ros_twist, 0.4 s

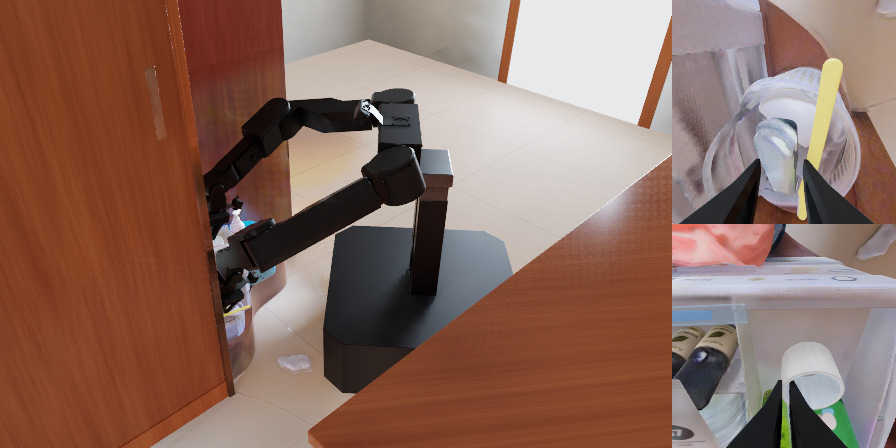R 661 55 285, 9 11 -99, -72 69 1, 5. L 613 176 110, 23 -13 -97, -65 72 -25, 32. Base. Camera 172 1503 1344, 6 -82 -56, -100 -7 0

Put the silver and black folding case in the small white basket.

right_twist: {linear: {x: 0.001, y: 0.004, z: -0.003}, angular: {x: 0.01, y: -0.01, z: 0.02}}
right_gripper: {position: 0.017}
left_twist: {linear: {x: 0.001, y: 0.000, z: 0.000}, angular: {x: 0.00, y: 0.00, z: 0.00}}
left_gripper: {position: 0.034}
cmd_vel: {linear: {x: 0.000, y: 0.000}, angular: {z: 0.000}}
